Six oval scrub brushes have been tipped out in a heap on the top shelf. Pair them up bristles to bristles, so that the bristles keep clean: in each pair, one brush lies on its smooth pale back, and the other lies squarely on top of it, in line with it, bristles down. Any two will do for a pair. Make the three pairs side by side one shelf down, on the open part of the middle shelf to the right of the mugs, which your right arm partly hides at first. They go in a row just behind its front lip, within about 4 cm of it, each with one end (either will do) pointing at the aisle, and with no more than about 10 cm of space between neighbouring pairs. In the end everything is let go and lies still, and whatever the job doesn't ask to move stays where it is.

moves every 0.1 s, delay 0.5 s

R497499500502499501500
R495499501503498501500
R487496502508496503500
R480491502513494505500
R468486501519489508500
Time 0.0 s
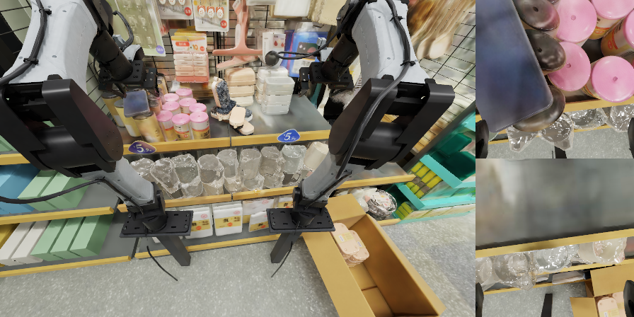C546 R562564384499589546600500502098 L427564378501589546600498503098

R460484501523486511500
R453485501525483513500
R448486501525480514500
R447489502525478514500
R447492503524477514500
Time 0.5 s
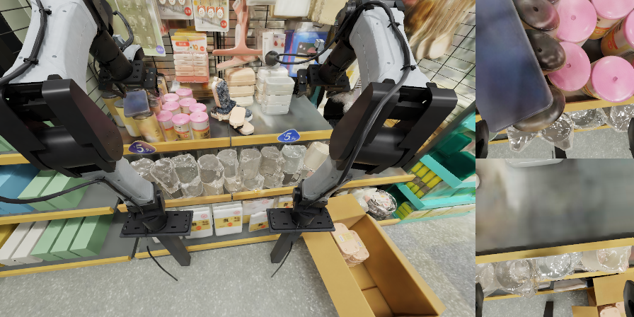C546 R559564386495583555600502506098 L427564378501589546600498503098

R447496504523477513500
R447498504523476512500
R449500503522476511500
R450501503522475509500
R450502503522475508500
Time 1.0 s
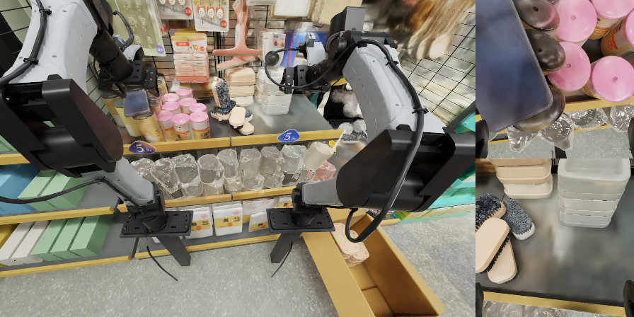C546 R542560391470553579595506532098 L427564378501589546600498503098

R450505504521475507500
R450513508518475506500
R449516510518475505500
R449520512516477504500
R449523514514479503500
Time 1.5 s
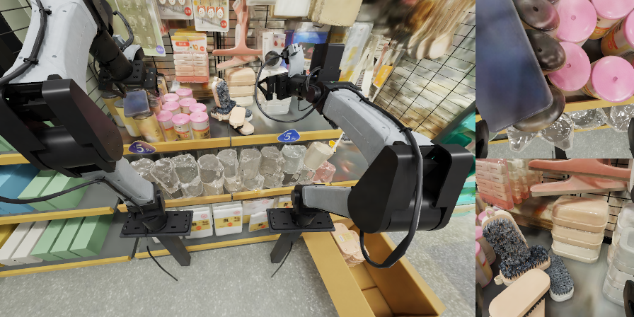C546 R524557397442513580580495559098 L427564378501589546600498503098

R456524515509484502500
R462522516506488501500
R473507512505492501500
R481496509505495502500
R488490504504497502500
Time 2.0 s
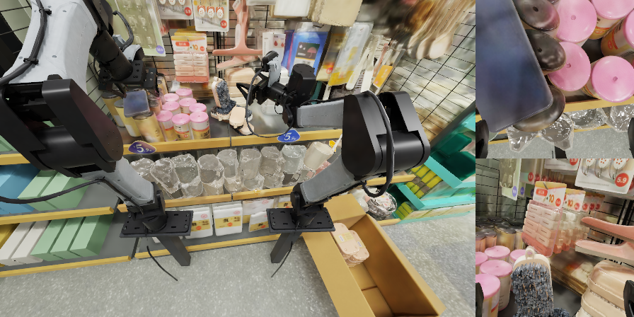C546 R504560404421483559561475575098 L427564378501589546600498503098

R492488502504498502500
R494487501503498501500
R495487501503499501500
R495487501503498501500
R495487500503499502500
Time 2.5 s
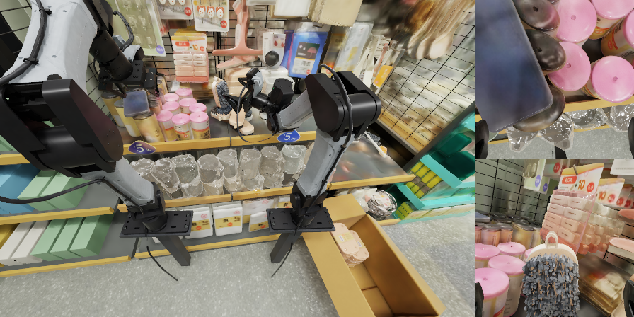C546 R495570409415482550553473580098 L427564378501589546600498503098

R495487500503499502500
R495488500503499501500
R495488501503499501500
R495488500503499502500
R495487500503499502500
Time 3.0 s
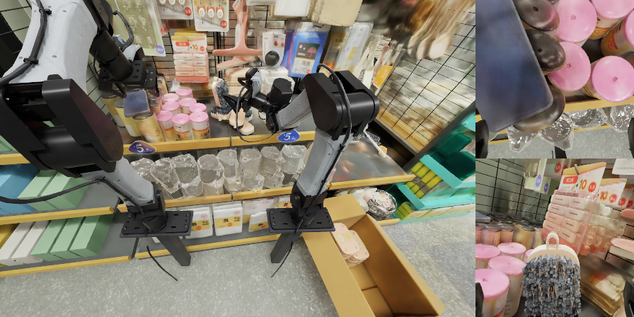C546 R494570409415483549552473581098 L427564378501589546600498503098

R496488501503499501500
R496488501503499501500
R496487501503499502500
R491490505504500502500
R485493509505500502500
R477498518505501502500
R474502525505503502500
R476502527505504503500
R480501525505504503500
R486497519504504503500
R490494514504503502500
R493490509504502502500
R495488507504502502500
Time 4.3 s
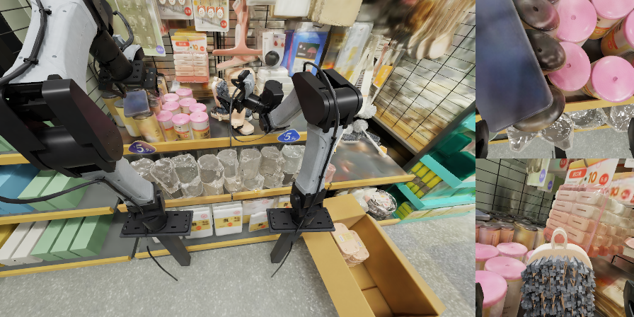C546 R486575414414481548551471581098 L427564378501589546600498503098

R496494503503502502500
R497499502501501501500
R497500502
R497500502
R497499502
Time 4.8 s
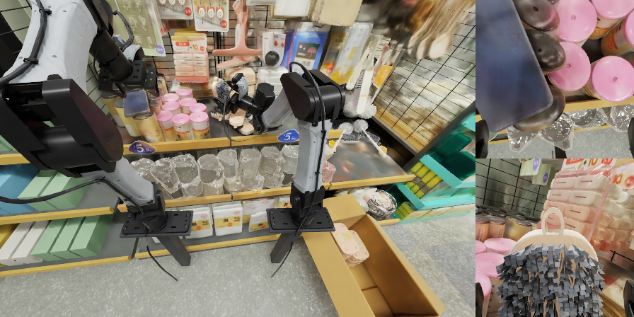C546 R483577419415481549553471580098 L427564378501589546600498503098

R497499502
R497499502
R497499501
R497499501
R498498502
R498498502
R498498502
R498498502
R498498502
R498497501
R499496501
R499496501
R500496501
R500496501
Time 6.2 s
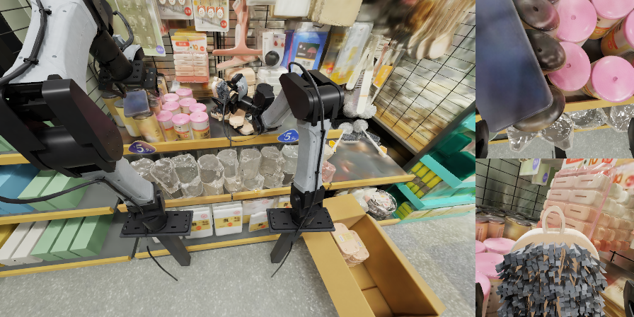C546 R483578419415481550553471580098 L427564378501589546600498503098

R499496501501501501460
R499496501501501501460
R500496501501500501460
R500496500501500500460
R500497500501500500460
